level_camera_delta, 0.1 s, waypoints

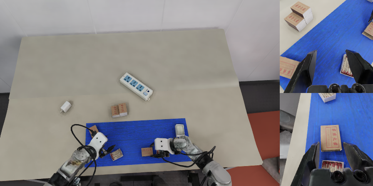R 64 998 198, -77 64 -5, -6 1 100, 41. L -122 944 226, 55 63 54, 71 -1 -71, 50. Camera 1020, 1 90 44, 100 -1 0

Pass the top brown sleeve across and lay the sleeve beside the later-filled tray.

R502502499499500499510 L493498503501485500501
